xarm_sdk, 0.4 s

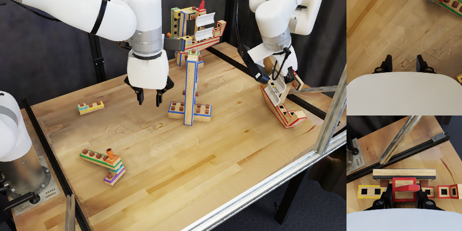R -212 -320 173, -7 -52 -85, -92 37 -16, 31. L -87 162 195, 1 0 -100, 71 71 1, 45. Camera -679 499 700, 63 -45 -64, -58 -82 0
right.set_servo_cartesian([-212.5, -319.7, 172.9, -169.7, -29.9, -117.3])
right.set_gripper_position(298)
left.set_servo_cartesian([-87.3, 162.3, 195.4, 179.7, 0.2, 134.8])
left.set_gripper_position(428)

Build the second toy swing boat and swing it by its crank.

right.set_servo_cartesian([-212.4, -319.7, 192.8, -169.7, -29.9, -117.3])
right.set_gripper_position(0)
left.set_servo_cartesian([-88.8, 153.4, 195.3, 178.8, 3.7, 127.6])
left.set_gripper_position(550)
